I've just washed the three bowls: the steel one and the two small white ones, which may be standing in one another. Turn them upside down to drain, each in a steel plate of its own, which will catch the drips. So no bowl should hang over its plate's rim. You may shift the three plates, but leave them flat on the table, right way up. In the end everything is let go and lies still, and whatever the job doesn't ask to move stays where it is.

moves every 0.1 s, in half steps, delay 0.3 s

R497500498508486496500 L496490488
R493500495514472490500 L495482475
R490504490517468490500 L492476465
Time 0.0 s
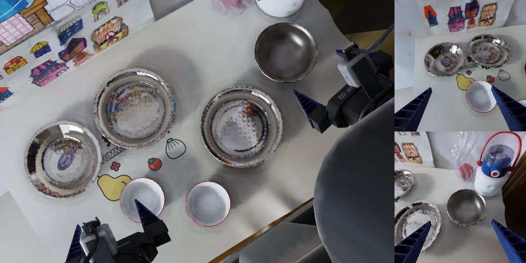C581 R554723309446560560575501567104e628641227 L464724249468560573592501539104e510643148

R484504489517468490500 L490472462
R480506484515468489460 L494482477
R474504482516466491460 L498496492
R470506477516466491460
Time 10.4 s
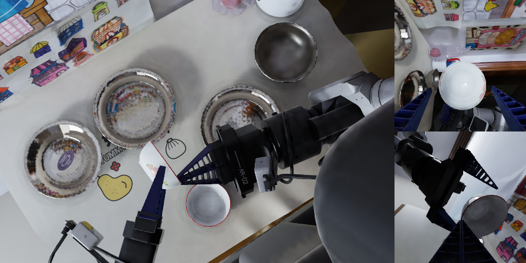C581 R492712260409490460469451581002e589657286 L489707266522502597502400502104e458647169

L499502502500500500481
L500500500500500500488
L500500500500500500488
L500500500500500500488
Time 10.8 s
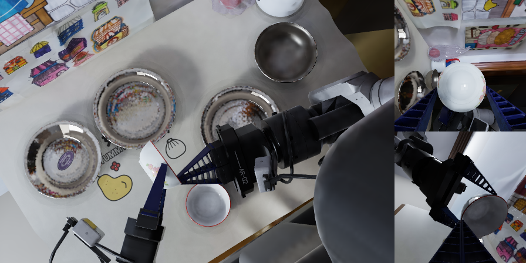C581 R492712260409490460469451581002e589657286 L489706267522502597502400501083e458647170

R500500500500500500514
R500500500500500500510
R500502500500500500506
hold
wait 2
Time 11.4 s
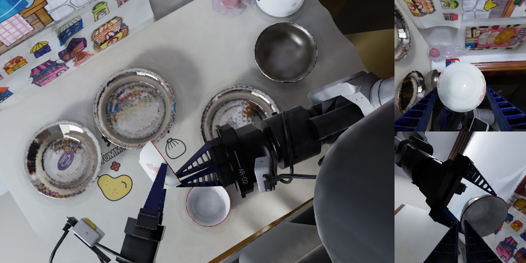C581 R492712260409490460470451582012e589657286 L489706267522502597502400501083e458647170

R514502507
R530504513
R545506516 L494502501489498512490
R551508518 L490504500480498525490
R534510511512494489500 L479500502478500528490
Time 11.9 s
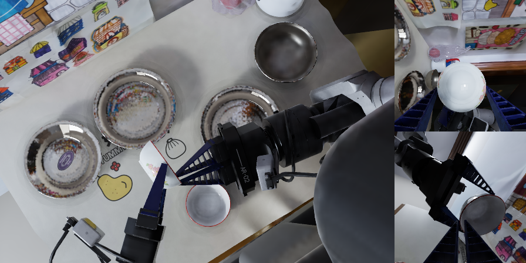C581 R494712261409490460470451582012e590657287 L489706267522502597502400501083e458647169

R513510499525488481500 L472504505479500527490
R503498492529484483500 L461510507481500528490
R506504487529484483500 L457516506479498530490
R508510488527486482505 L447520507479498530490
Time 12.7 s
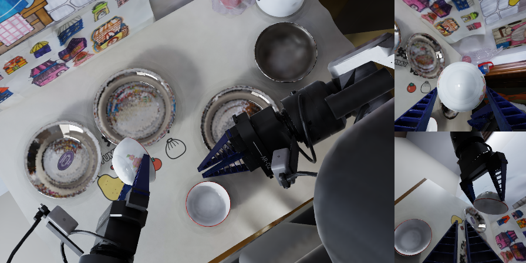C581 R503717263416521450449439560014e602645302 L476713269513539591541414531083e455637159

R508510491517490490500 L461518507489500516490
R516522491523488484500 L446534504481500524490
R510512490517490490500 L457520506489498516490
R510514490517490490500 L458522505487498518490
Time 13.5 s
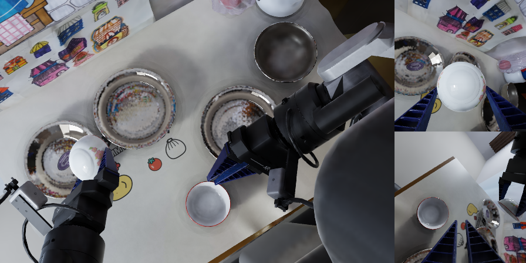C581 R508725260432554451428438530016e600637311 L456724271496562578565442549083e463644160

R508512488517490490500 L465522508489498516490
R509514487514490490500 L468522507489498516490
R516528491524488483500 L461540504480500525490
R515526486528486481500 L462542510478498528490
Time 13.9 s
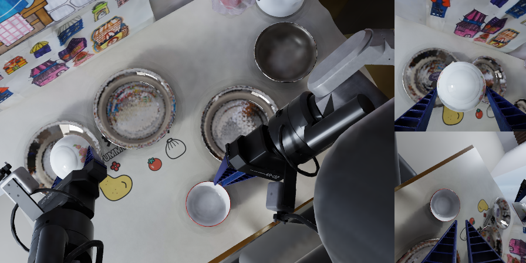C581 R511730259442568456420442515016e595635313 L447731272486569571573458555083e467650166

R514524487527486482500 L469538506480498525490
R510514490517490490500 L485524504488500514490
R509514494514492490500 L489522502490500515490
R511518495518490488500e484520484 L491524503486498520490
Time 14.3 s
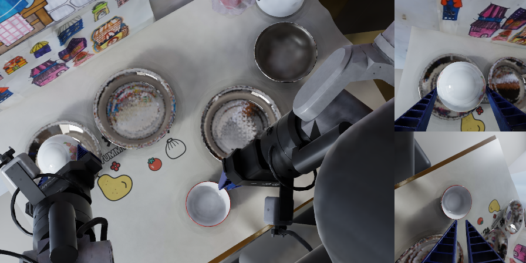C581 R514735257454582465413451499016e587635314 L440738273472574561578481559083e473656173

R507514493517490490500e492524480 L499524502487498515490
R506508492507496493500 L496514502492498509490
R502508494511494491500 L496508499
R504512498517492490500
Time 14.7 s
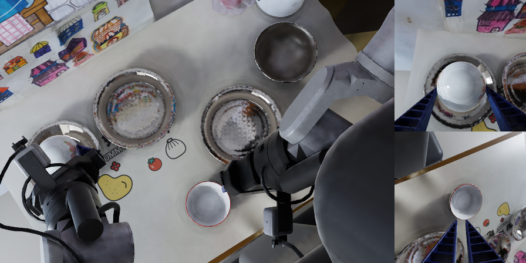C581 R516738257464589474410459487016e581637312 L438743274462575554580496560083e478660179

R503510495514492490500e489522478
R507510500511494491500e498524479
R502508497514496490500 Le488496496
R501510498518492488500 Le488496496
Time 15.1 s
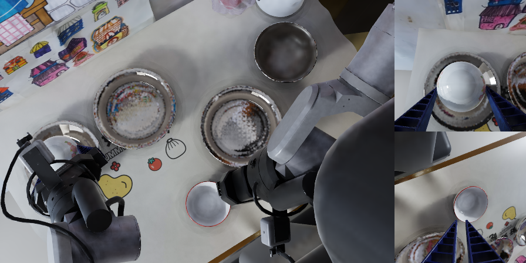C581 R516740256471594481408467479016e576640309 L437745274460576552579500561083e480661182

R502510497518490488500
R503508502513494492500
R501504498
hold
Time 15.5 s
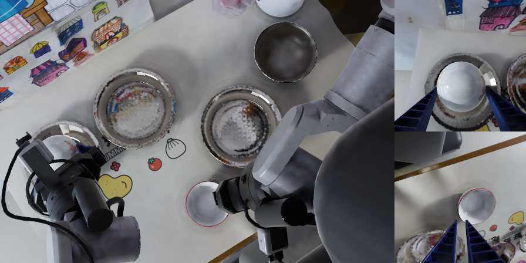C581 R517742255479597491407477471016e571643304 L437744274460576552579500561083e479661182

hold
hold
hold
hold
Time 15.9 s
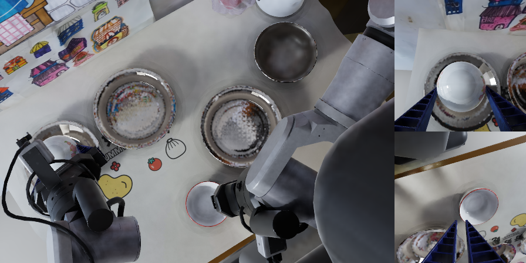C581 R517742255481598494407480469016e568644302 L437745274460576552579500561083e479661182

hold
R498516499 L504514498
R497530498 L507528497502502501490
R497532498 L508532498
R496526499 L503530499
R496522499 L501520503
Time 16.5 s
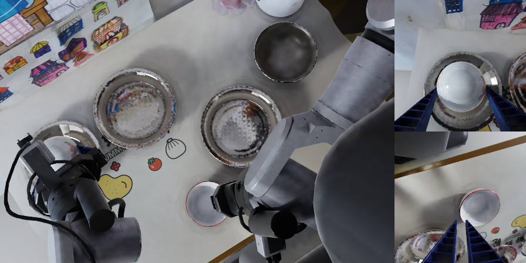C581 R517745255482598494407481469016e568644301 L437746274460575552579500561083e479661182

R497518498e509514487 L500516500
R499512497e510512490 L502510501
R498508496 L500508500e489498505
R496504499499500502484 L501504503501500498514e488498504
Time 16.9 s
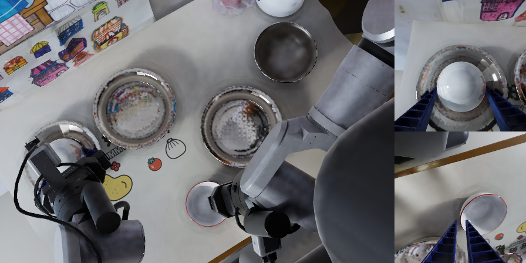C581 R516750255482598494407481469016e568646299 L438752274460575552580500560083e480662184

R498500499500500500484 L501502503500502500510
L502500501500500500506
hold
hold
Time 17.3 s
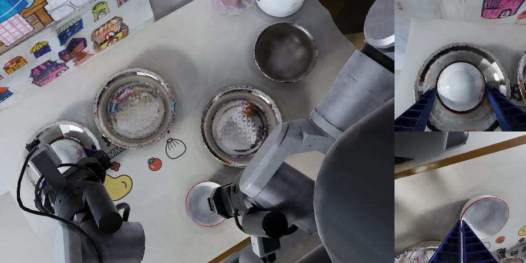C581 R516751255482598494407481469004e568648298 L438753274460575553580500560090e479662185

hold
R500482500 L500482500
R500464500 L500464500
R495464497487504508498 L500444500
R492470494477508516498 L503434499
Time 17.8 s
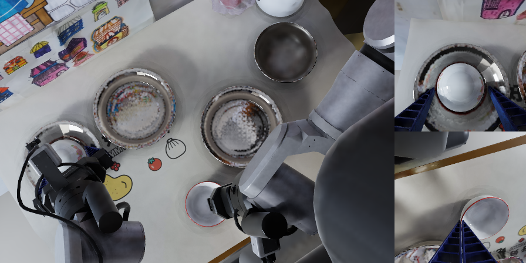C581 R516751255482598494407481469003e569648298 L438752274460575552580500560093e479662184

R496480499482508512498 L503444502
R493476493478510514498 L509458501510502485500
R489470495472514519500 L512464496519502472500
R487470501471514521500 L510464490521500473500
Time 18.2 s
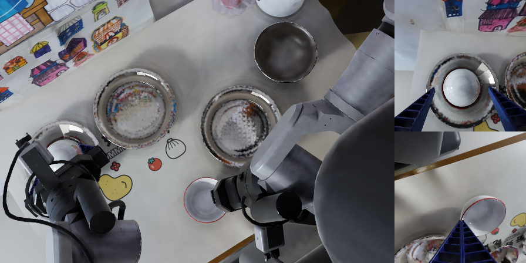C581 R516745255476596486407473474001e575645304 L437741274460575552580500561093e476659179

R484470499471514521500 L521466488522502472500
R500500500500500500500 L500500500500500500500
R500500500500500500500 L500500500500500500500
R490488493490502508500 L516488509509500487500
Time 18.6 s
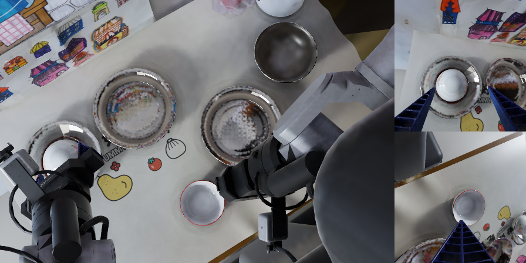C581 R513739255461587470410457490000e585642308 L441733273475574563578476558093e470655172

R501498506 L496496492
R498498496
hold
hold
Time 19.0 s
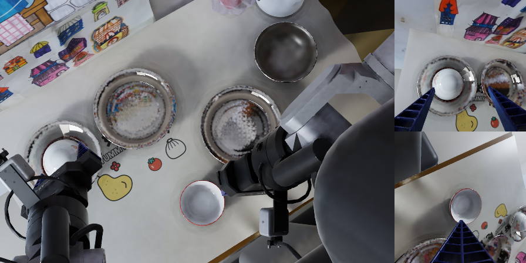C581 R513738255459586469411455493000e587641309 L441732273478573565577473558093e468653169

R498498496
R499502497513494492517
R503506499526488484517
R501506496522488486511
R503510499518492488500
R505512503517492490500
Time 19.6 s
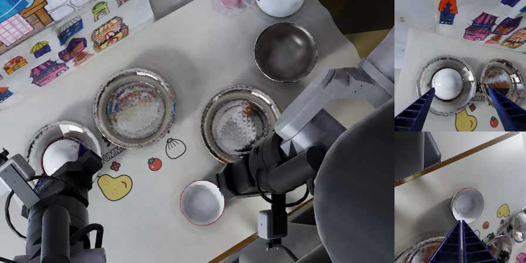C581 R513739255464589473409460487010e584642308 L442732273478573565577473557093e468653169

R503508502513494492500
R505510503517492490500
R505510503522490486500
R502508501518492488500
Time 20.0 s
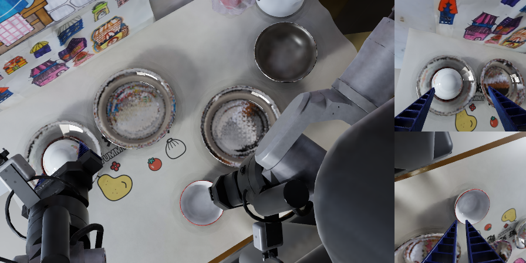C581 R514741255473595483408470477016e575643305 L442732273478573565577472558093e468653169

R501504503508496496500
R502502504
R502500504
hold
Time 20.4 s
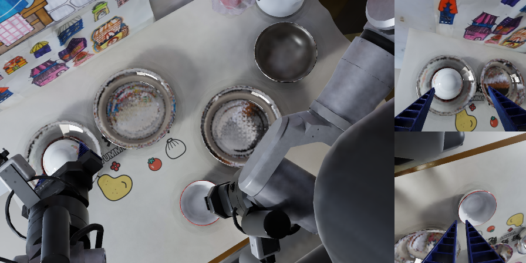C581 R514742255481598493407480470016e568644301 L442732273478573565577472558093e468653169

hold
R499518504501498498500
R497534505
R498534503
R497528501
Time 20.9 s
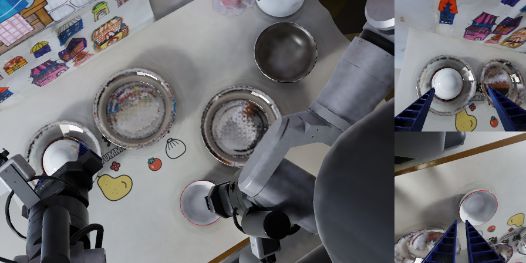C581 R514743255481598494407480469016e567645301 L442732273478573565577472558093e468653169

R497522498
R497518498
R498514499
R500510500
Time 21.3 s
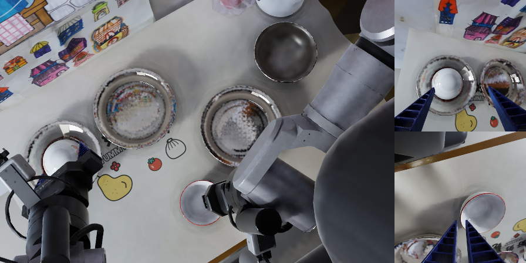C581 R514749256482598494407481468016e567646299 L442732273478573565577472558093e468653169

R501504498498500499484
R499500497498500499484
hold
hold
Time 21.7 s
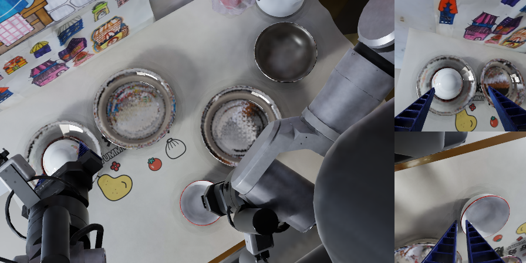C581 R513751256482598494407481468010e566647297 L442732273478573565577472558093e468653169

hold
hold
R498482499
R498464499
R497462498489506509498
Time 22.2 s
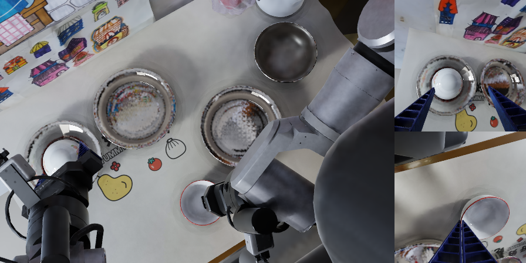C581 R513751256482598493407481468003e566647298 L442732273478573565577472558093e468653169

R495466494475512519498
R497470498469514520498
R493468495469514520498
R488468499470514518498
